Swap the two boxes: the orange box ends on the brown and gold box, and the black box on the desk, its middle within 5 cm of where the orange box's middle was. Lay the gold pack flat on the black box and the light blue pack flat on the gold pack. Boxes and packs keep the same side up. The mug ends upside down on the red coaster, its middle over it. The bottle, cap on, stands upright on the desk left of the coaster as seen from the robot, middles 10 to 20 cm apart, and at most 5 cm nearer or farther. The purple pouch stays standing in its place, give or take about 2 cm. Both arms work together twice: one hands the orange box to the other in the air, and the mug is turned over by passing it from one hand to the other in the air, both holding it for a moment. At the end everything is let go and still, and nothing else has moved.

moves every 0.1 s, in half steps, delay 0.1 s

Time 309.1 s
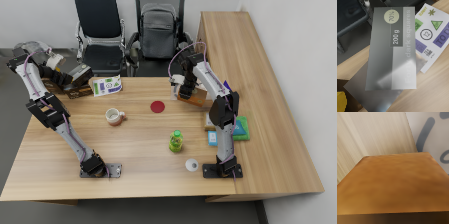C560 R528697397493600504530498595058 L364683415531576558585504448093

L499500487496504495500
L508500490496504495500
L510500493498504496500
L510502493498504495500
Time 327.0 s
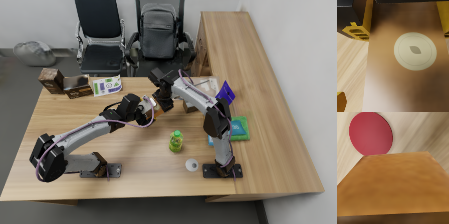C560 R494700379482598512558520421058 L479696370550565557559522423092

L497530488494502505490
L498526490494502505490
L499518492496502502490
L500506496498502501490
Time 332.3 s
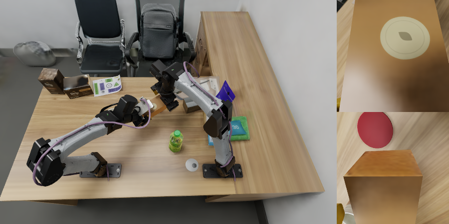C560 R497684376481597512565522427092 L473695368548567556560521423057

R630498481518444485495 L395498535496484491500
R649522476518438481500 L388508538494482492500
R652538477519432478500 L385514537491482491500
R647544481519428478500 L388514538493484490500
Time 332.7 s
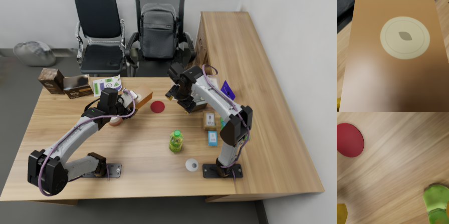C560 R523688369490599510583514446088 L451692379540565565575518436057

R645546487521426477500 L388510540493484490500
R646546488521424477500 L394506546495484489500
R636548491520436480500 L393498551497482488500
R625550494517446484500 L393492555499480487500
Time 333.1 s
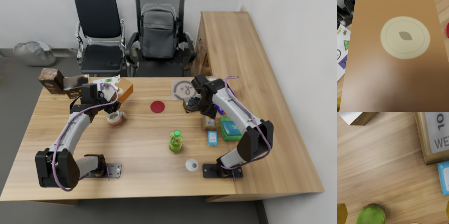C560 R550697362498599512596505474088 L428694387529566569586514451057

R590548499512464488500 L391492556501480487500
R563546502507476492500 L392492558500480485500
R528530509505484498500 L392492558500478485500
R509518511505490502500 L391490560501478487500
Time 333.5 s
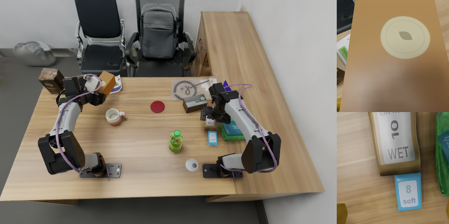C560 R563706358503599511599499486088 L406693397519567572594508468057

R500502515508494503500 L390492559501476487500
R495498513508498503500 L389496559500476485500
R495496513506500504500 L386498558499474483500
R496496511506500504500 L387498560499474483500
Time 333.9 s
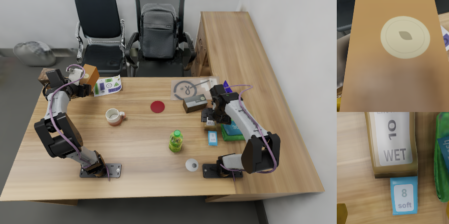C560 R564707359503599512599498489088 L384692407508566575599506484057

R496496511504500505500 L402502555502476486500
R495496509504500505500 L417508549503480488500
R495496509 L448528535502488490500
R496498506 L466540526504492494500
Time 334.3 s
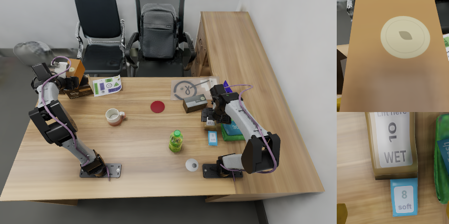C560 R564707360503599513599499489088 L367692416501565576600503497057

R495498504 L488550512502498495500
R496498502 L500554504499500494500
L503554497497500493500
L506554493496498491500
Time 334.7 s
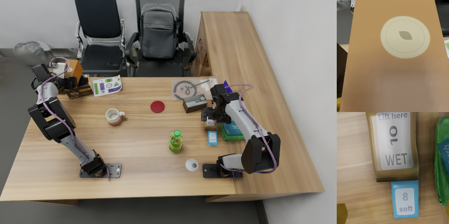C560 R563707360502599514599500489088 L365696417500565576600502498057

L504544494497498493500
L501534493497498493500
L500526496498498495500
L502526495498498495500
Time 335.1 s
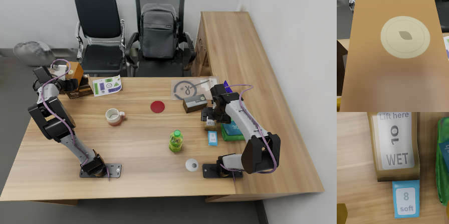C560 R563707360501599514599500489088 L365699417500566575600501499057

L505526498498498495500
L505526498498500495500
L507526497498500495500
L507526497498500495500
L507524497498500495500
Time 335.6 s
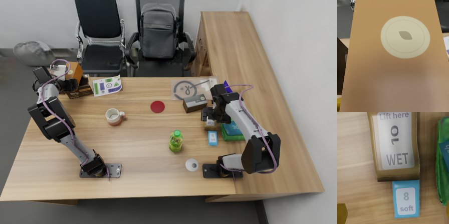C560 R563707360501599514599500489088 L365700416500566575600501499057

L506518499
L504506500
L506506499
L505506498
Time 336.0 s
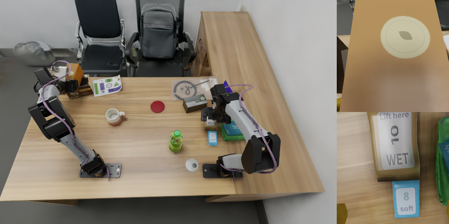C560 R563707360501599514599500489088 L365701416500566575600500500057

L505504498
L505504498
L505504498
L505504498
L504504498
L504504498
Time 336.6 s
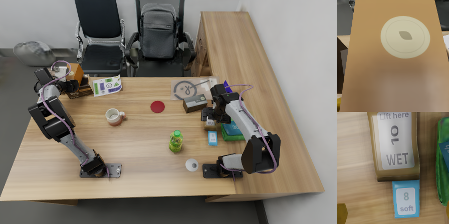C560 R563707360501599514599500489088 L365701416500566575600500500057

L503504497
L503504497
L501504497
L501504497
L501504497
L501504497
L501504497
hold
R498502510504498500500 L499500498500500500538
R498506519509498500500 L496498500500498500538
R496526526512496501500 L494496501501498502523
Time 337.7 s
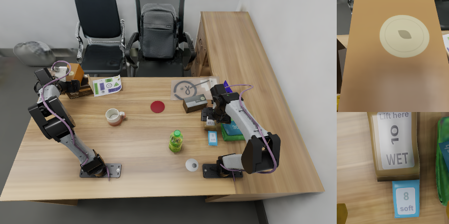C560 R563707360501599515599500489088 L365702416501566575600499499093

R497548532512494501500 L492496501
R499576522507494501500 L493494499
R502588519503494501500 L496494495501500502500
R504590518 L498486481498500501500
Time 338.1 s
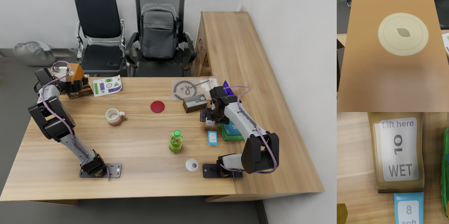C560 R563715362501598518600501491088 L366702416502567575600499499093

R502584519 L502478466497502499500
R500574520503498501500 L503458444
R499570518502498499500 L504434428501502502500
R500562511497498499500 L518412419503508507500
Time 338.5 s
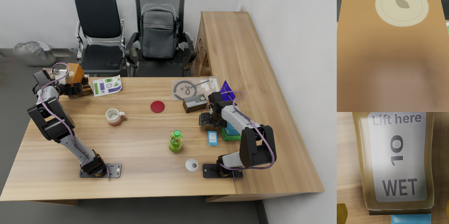C560 R564725364501599517600501491088 L366702409504570571600494500093

R503556501496498500500 L533404417503516512500
R503540497 L569424416499526513495
R504530494 L597444414494534511495
R502522495 L622460416490540511490
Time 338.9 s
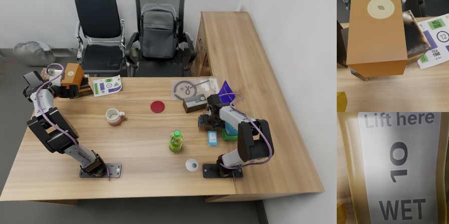C560 R564730364501599516600500492088 L373690396507570571600499491090

R502520495 L635464419488544512490
R503518492496500500495 L644466421489546514490
R503520492495500498495 L643468418489546514490
R503520492495500498490 L636470418489544514490
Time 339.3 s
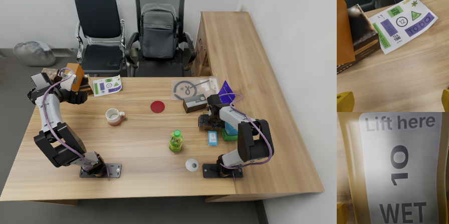C560 R564731364501599517600501492084 L395684386520574565595503468075

R503518492496500500490 L632472418487540515490
R502510495497500499490 L626476419485538516490
R502502499500500500490 L620478417486534517490
R500500500500500500490 L613476420487532519492
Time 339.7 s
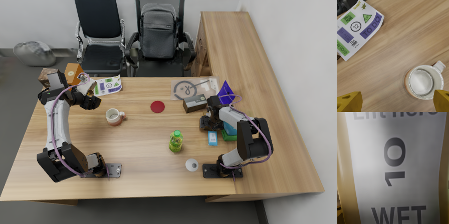C560 R564733363501599515600500492070 L418680375532578554584504445061

R500500500500500500490 L610470424489530520500
R500500500500500500490 L608464429491528519500
R500500500500500500490 L606456434493526519500
R500500500500500500495 L607454436495526518500
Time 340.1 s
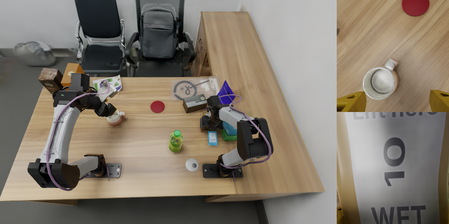C560 R564733363501599515600500492066 L439677364538583541568505427057

R500500500500500500495 L608456438496526515500
R500500500500500500495 L609462440496526515500
R500500500500500500505 L607464440494526516500
L609462440496528515500
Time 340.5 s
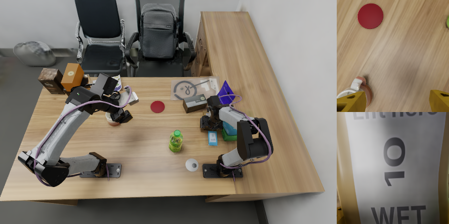C560 R564733363501599515600500492066 L464671350541588524543505410057

L610460441495530513500
L606462439495532513500
L605464437493532514500
L604468439496532515500
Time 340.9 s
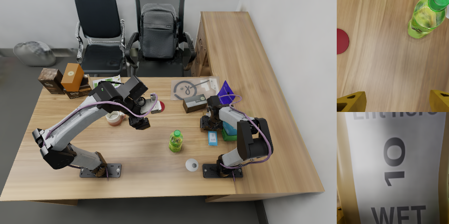C560 R564733363501599515600500492066 L486667339539591509519501402057

L604472444498532514500
L587484460499524512500
L573494473500518509500
L538500487501508508500
